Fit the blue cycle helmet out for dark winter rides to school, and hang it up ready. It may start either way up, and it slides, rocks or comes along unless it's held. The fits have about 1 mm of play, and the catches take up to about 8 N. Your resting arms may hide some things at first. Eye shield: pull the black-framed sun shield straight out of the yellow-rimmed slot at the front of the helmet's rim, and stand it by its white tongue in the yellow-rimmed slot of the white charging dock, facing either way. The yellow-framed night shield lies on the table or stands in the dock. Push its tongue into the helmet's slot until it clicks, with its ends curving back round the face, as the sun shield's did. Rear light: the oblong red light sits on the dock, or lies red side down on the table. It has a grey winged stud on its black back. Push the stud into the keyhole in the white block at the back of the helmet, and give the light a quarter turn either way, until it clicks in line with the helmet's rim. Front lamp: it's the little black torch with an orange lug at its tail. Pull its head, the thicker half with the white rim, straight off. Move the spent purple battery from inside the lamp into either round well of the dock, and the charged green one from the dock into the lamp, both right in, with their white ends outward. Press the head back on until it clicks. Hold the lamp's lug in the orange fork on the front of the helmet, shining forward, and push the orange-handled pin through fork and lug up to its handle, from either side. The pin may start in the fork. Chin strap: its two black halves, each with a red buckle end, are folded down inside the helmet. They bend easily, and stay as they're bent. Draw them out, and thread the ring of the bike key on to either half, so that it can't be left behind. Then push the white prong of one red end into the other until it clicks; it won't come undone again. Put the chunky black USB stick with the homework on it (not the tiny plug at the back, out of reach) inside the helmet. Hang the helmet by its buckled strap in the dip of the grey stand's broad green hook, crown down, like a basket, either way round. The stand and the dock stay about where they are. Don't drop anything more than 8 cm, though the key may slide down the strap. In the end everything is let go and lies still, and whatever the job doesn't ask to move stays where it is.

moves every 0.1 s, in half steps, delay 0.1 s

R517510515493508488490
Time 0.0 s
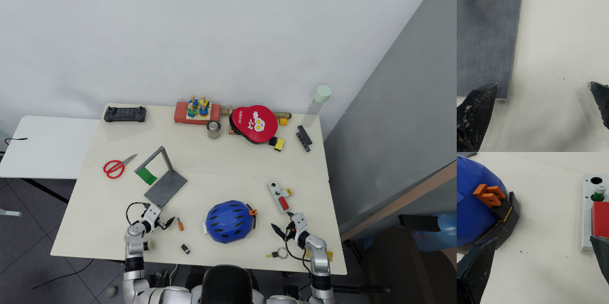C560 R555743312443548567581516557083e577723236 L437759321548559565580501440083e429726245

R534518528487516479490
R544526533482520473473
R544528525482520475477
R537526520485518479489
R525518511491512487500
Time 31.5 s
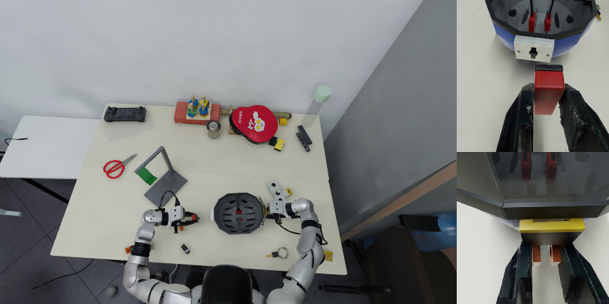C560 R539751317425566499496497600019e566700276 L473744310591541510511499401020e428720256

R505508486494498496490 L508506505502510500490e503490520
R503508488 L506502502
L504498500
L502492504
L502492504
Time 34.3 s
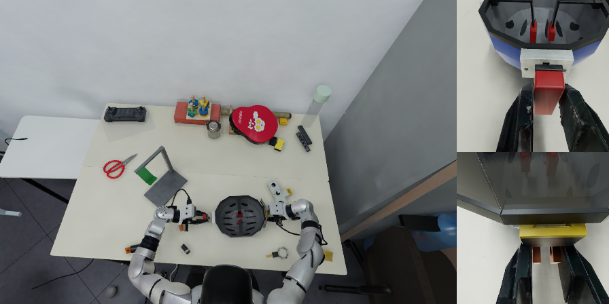C560 R540753314426568495495501600019e566700276 L483746311592539504505498400020e431721261

L504500502
L504500502
hold
hold
hold
hold
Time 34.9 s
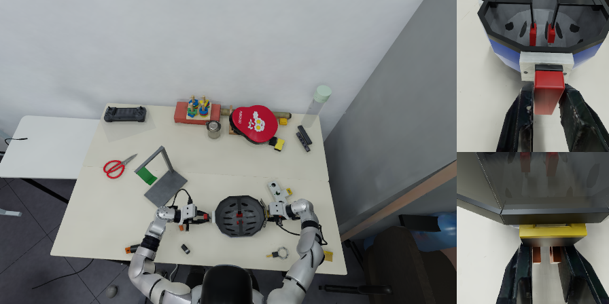C560 R540753314426568495495502600019e566700276 L484746311592538504505498400020e431721262

hold
L502502500
L506502500
L510500499
L512500499
L514500499
L516500501
L516500501
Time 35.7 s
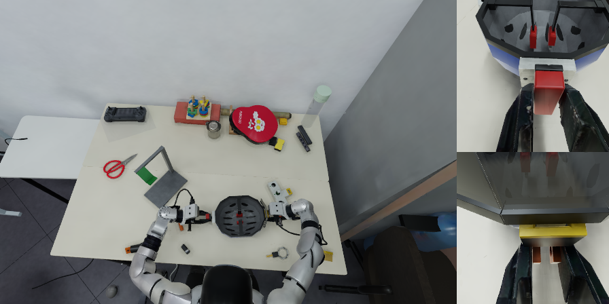C560 R540753314426568495495502600019e566700275 L486746311592538504505498400020e432721262

L510500499
L506500500
L504498498
L504498498
L504498498
L504498498
L504500498
L504498498
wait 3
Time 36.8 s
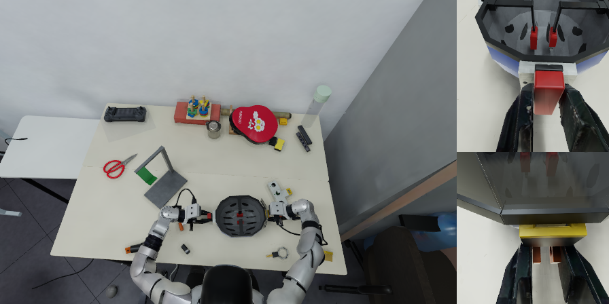C560 R541753314427568495495502600019e566700275 L487746312592539505506498400020e432721262

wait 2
L500500498516500499490
L500500498532498500490
L500498498544498503490
L500498498548500505490
L500498498548500503490
L500500498548500503490
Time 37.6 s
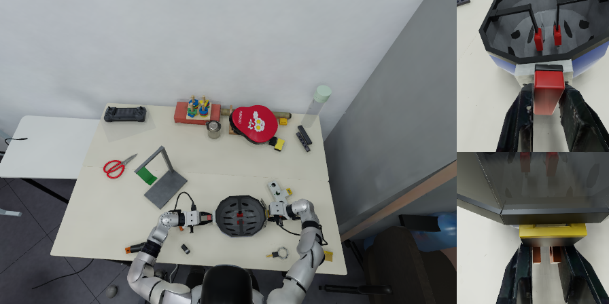C560 R541753314427568495495502600019e566700275 L487746311591537517507527404020e431723257

L500500498546500503490
L502500498546500505490
L502502498548500505490
L500502496548500505490
L502502496548500503490
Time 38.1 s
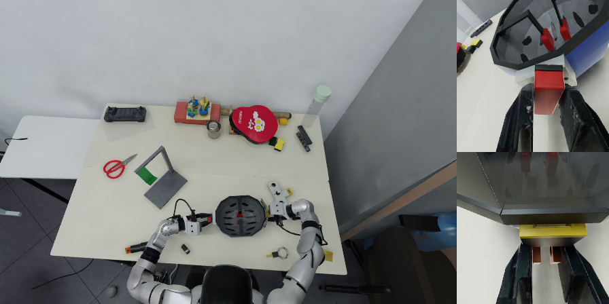C560 R541753314427568495495502600019e566700275 L487746311590531530507559419020e431726252

L500504496546500503490
L500504496546500503490
L500504494546500505490
L500504494546500505490
L502504494546500505490
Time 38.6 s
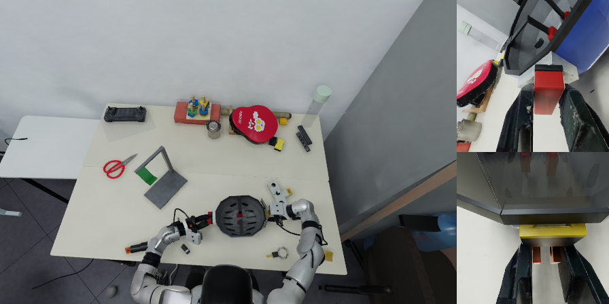C560 R541753314427568495495501600019e566700275 L487746311589520541507583445020e433730249

L500506494546500505490
L502506494546500505490
L502506494546500505490
L502508494546500505490
L502508494546502503490
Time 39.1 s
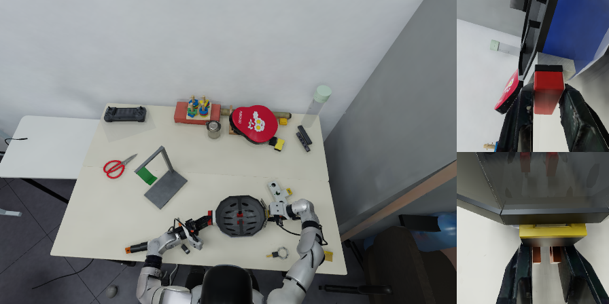C560 R541753314427568495495501600019e566700275 L487746311588506547504598478020e437733248

L502508494544502503490
L502508494526502504490
L502508494510502503490
L502506496
L502506496
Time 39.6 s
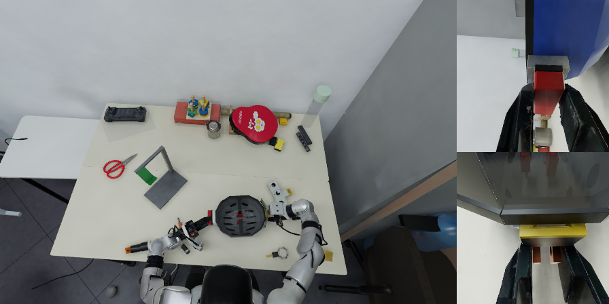C560 R541753314427568495495501600019e566700275 L487746311588498548503600498020e438735248

L502506496
L502506496
L502506496
L502506496
L502506496
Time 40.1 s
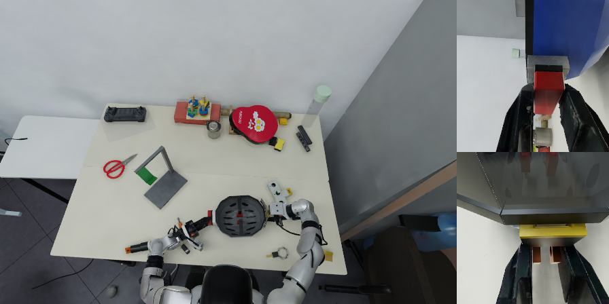C560 R541753314427568495495501600019e566700275 L487746311588498548504600498020e438735248

L502506496
L500504498
L500504498
L500504498
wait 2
L500498498500500500532
L500492498500500500532
L475482488500500500522
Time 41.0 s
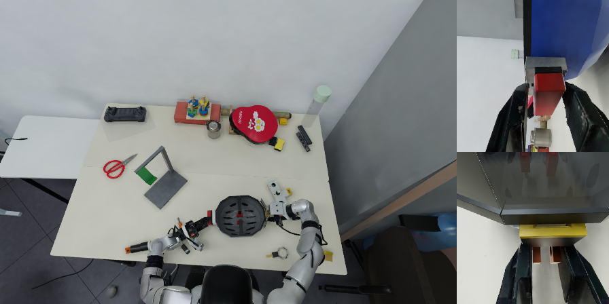C560 R540753314426568495495502600019e566700276 L487749310588502547501600495046e438734247

L451462479504498496500
R504498502502500500507 L455464489506496494500
R508498502 L472472506508492494500
R508498502 L489478513508494494500
R508498502 L489482513506492496500
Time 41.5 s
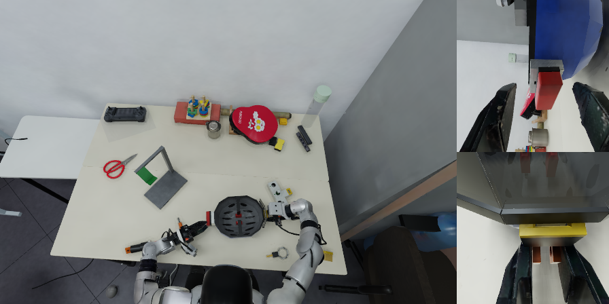C560 R539753314426567495494501600019e566700275 L483745306590501544501600496050e435732245

R506500500 L489486513504492498500
R502500498500512504500 L487486513504492498500
R498500496498524508500 L489490513504494498500
R492502493499528512500 L492494506
R483502491499526514500 L496498504
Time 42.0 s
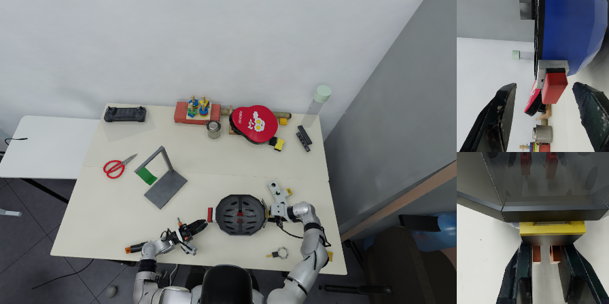C560 R541753314423564504506501600019e569697273 L482744307589499546503600497050e434732244

R481502491501524514500
R480500493501524514500
R480500493503524514500
R480498493503524514500
R478498493505522514500 L508496500484500499500
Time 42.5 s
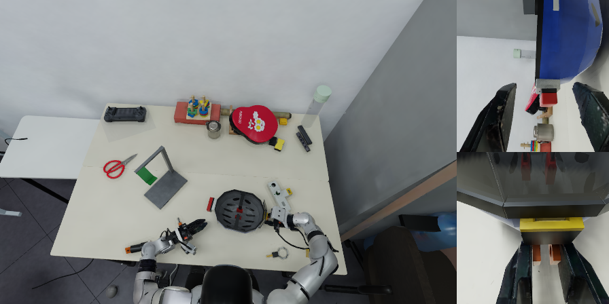C560 R538753312420557521527502596019e574694269 L481744307588499547503600498050e434732244

R476496493507522516500 L516492501468500500500
R474496494507524516500 L524484499458502497500
R475498491505524516500 L528484498454502497500
R473496492507524516500e515508479 L528486498452502497500
R473496492509524515500e513512481 L530486498452500495500
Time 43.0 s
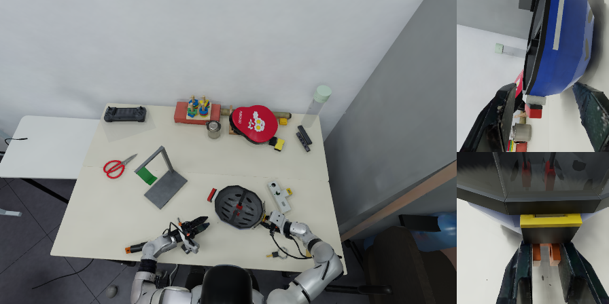C560 R535753312422548540546501589019e576694266 L485742308588513546502595470050e432730244

R470494494509522513500 L530486496452500495493
R468494496509522513500 L530486496454500497493
R467496492509522513500 L528488496454502497493
R467496492509522513500 L528486498454502497500
R465496492509522513500 L528488496452502497494
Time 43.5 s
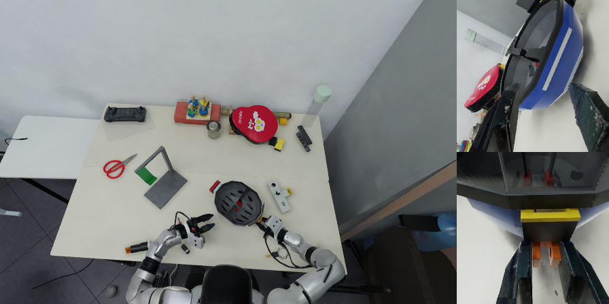C560 R532753312429539559563499577019e578697264 L490739308588526539504579439041e430727247

R463496490509522513500 L528490496452502499500
R461498490509522513500 L528490494452502499494
R461496490509522513500 L526490494452502499500
R459496490511520513500 L526492494452500499495
R459494490511520513500 L524492495452500501500
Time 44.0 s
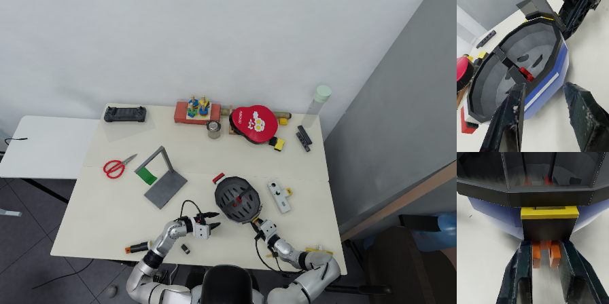C560 R527753313441529575579499562019e576702264 L496736308589537528504553415032e430725254

R457492491513520511500 L524492495452502501494
R457490493513520511500 L524492495452502501500
R457490493513518511500e484546497 L522494495454500501500
R462490494511514511500e486540495 L518498495460500500500
R466492494510510507500 L514498497466500500500
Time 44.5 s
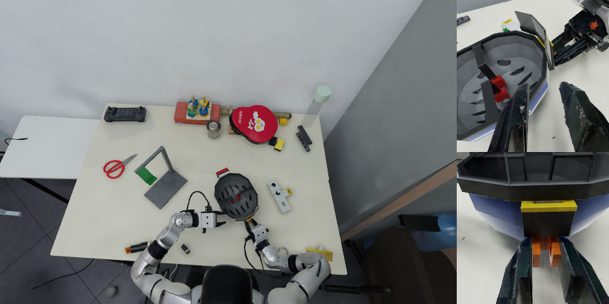C560 R522753314456519588589499545019e573710266 L501734308589544514504522403027e433722263

R471492492506504506500 L510498499480500499500
R477492489504498506490 L510496499480500499500
R481492489502494504490 L512492501478500499500
R481492489500494504490 L514490501474502500500
R481492489500494506490 L510494499480500501500
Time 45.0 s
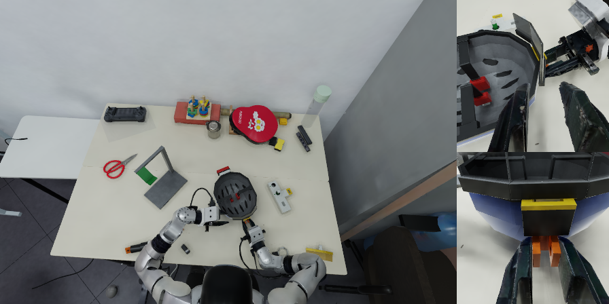C560 R520753314459517590591497542019e571714265 L504733308589545506504504400027e435721267

R483492489500494506490 L506498500490500501500
R483492489500494506490 L502498502
R485492491500494504490 L502494504
R492494496 L502494504
R496494500 L504492502
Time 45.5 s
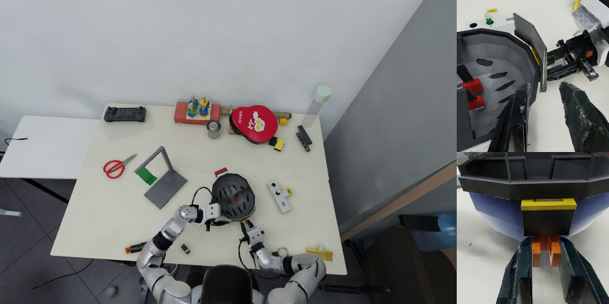C560 R518753312457517589590499544019e571714265 L504733307589546503504499400027e436720269

R500494502 L502494502
R500496502 L500496502
R500496502
R500496502
hold
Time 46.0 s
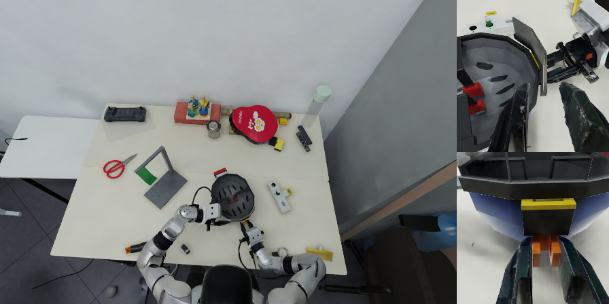C560 R518753312457517589590499544019e571714265 L504732307589546503504499400027e437721269

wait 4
L516510499502500500500
L528516496504502502500
L534520496
L528520496504500504500
L522518495504500502500
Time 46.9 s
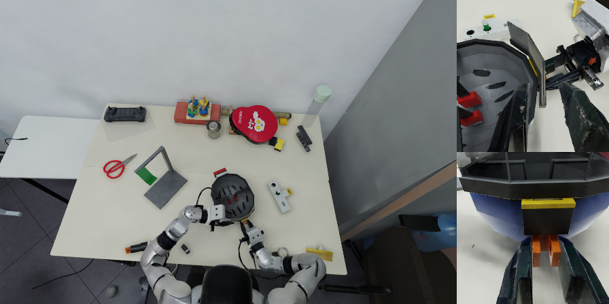C560 R518752313457516589590499544019e571714265 L510734307589546503503502400027e439722270

L518516495
L516514497
L516514497
L514514499
L514512501
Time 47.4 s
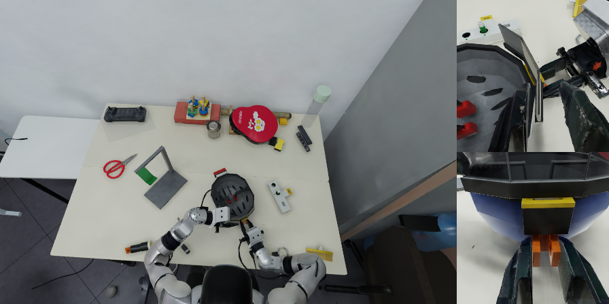C560 R518752313457516589590499544019e571714265 L513737307589546504503503400027e441724271

L508510502500500502474
L504506500500500502474
L500504498500500502488
L502504496
L502504496
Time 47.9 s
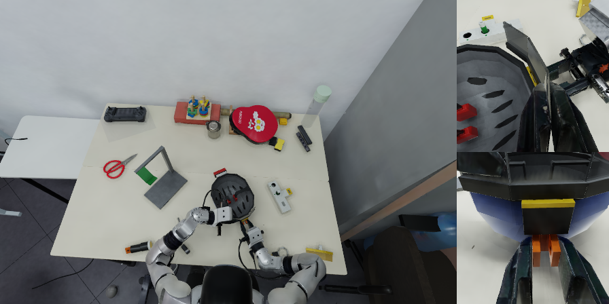C560 R518752313457516589590499544019e571714265 L514737307589546505503504400002e442724272

L502504496
L500504496
L500504496
L500504496
L500504496
L500504496
L500504496
L500504498
L500502498
L500502498
L500502498
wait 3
L500496498
L500490498
L500486498
L502480498
L502460496
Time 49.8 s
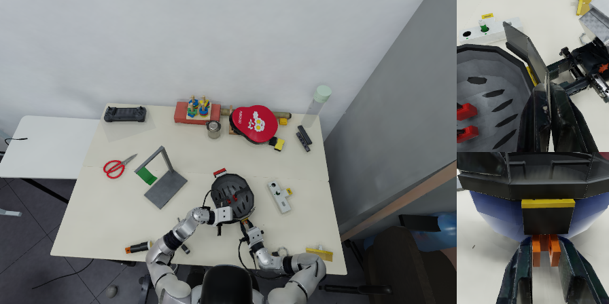C560 R518752313456516588589499545019e571714265 L514737307588548505504503400002e442723272

L502442496
R504500502 L504446498504502494499
R508502504 L508458500505502492499
L504480502504500494499
L503482510508498496499
